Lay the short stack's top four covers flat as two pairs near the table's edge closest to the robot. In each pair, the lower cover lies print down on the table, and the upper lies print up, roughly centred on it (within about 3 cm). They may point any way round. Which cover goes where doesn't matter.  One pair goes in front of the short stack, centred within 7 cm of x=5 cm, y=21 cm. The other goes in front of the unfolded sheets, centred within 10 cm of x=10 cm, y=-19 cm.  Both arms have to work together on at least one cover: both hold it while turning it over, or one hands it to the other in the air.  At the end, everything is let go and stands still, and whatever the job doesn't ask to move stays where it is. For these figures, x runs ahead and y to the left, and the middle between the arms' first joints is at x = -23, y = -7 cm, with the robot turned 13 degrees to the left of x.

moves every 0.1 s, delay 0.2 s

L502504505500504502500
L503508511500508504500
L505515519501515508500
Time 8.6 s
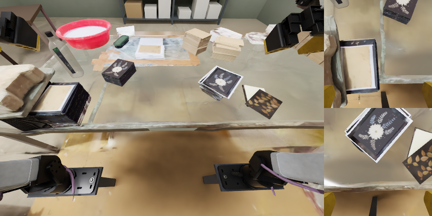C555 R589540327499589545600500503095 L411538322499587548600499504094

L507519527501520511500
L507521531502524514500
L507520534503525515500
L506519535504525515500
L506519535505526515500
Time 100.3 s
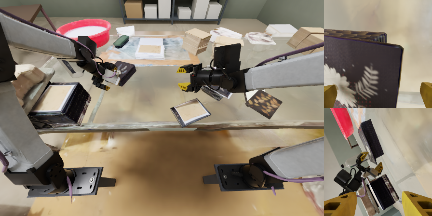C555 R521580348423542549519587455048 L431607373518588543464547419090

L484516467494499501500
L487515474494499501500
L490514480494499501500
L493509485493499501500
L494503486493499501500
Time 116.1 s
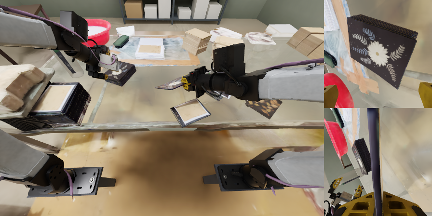C555 R528581340445555563527583451004 L434584373512578561481562424087

R535517471491515487497 L494524510487513501500
R532518474492513489497 L497526506487509501500
R528520478492511491497 L501524501487506501500
R525521480492509492497 L504521502489504501500
R520517483494508494497 L505518501490503500500
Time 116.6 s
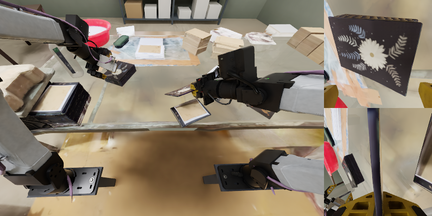C555 R537583333462565566529576442004 L431591379516586549469552420087

R515515487496505496497 L504515499491502500500
R511515489497504497497 L504513498492501500500
R508515491498503498497 L504511497493501500500
R507514493499502498497 L504511497494501501500
R505511495 L503510497494500501500
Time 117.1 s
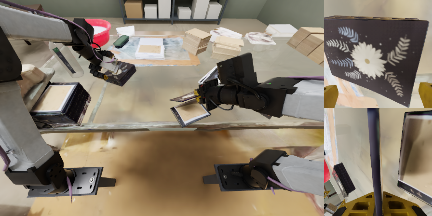C555 R540588330469570564530571436004 L431595382516589543468546417087

R505510496 L502506495495500501500
R504510497 L501502494496500500500
R504509497 L500501493496500500500
R504507497 L500501494497500500500
R504504497 L500500495497500500500
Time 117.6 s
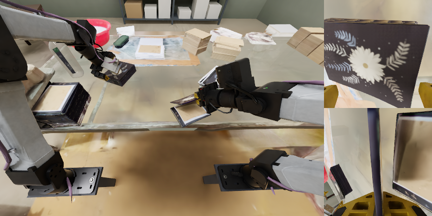C555 R541591329469571564530571436004 L432597381515590541467544416087

R504504497 L500500495
R504505496 L500500495
R504505496 L500500496
R504504497 L500500497
R502500498
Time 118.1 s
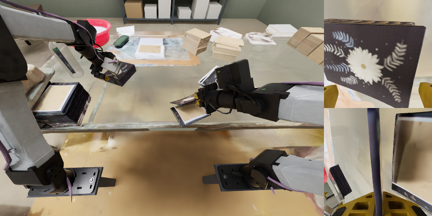C555 R541592329470571564530570436004 L432597381515590540467543416087

R501497500
R500497500
hold
hold
hold
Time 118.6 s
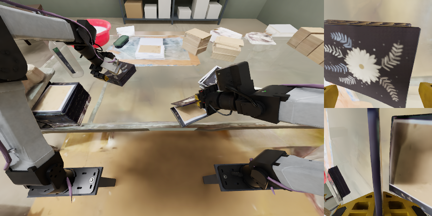C555 R542592329470571564530571436004 L432597380515591539467542415087

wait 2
R501510500 L501510501
R502520501500498500497 L501520501
R502524501 L501526501
R500522502 L501531499
R498511503501498501514 L501529499
R498504504502498501506 L501524499
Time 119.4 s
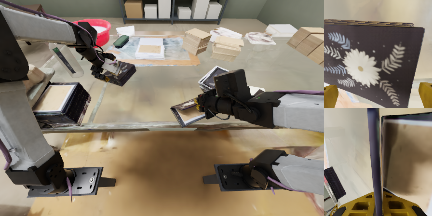C555 R542599327471572563531570435004 L432601381515591539467542415087

R499501502501498501520 L500518498
R500503499499498500514 L499515495
R502510496499498499524 L497512488
R504517493499498499515 L494509483
R504522492498499499514 L493503479
